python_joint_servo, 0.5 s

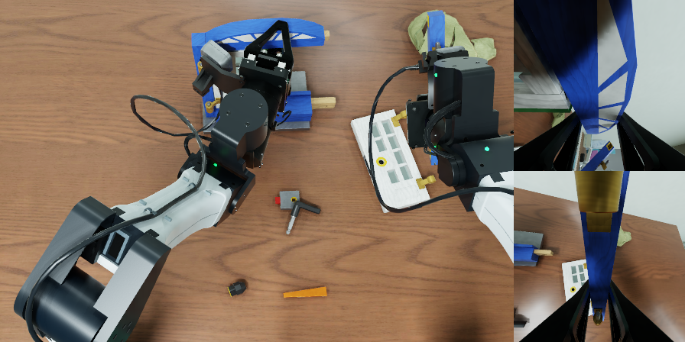R joints 10 83 59 -24 15 -3, 399 -231 192, 68 -16 -71, 1 -97 23, 20. L joints -34 106 55 52 -16 -91, 473 4 251, 96 -29 1, -1 0 100, 43. Camera 34 36 901, 34 0 -94, 0 -100 0
right.servo_j([0.170, 1.457, 1.035, -0.412, 0.264, -0.044])
right.gripper.move(0.020)
left.servo_j([-0.587, 1.851, 0.964, 0.900, -0.274, -1.580])
left.gripper.move(0.043)

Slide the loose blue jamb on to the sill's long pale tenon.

right.servo_j([0.341, 1.542, 0.974, -0.026, 0.377, 0.057])
right.gripper.move(0.000)
left.gripper.move(0.000)
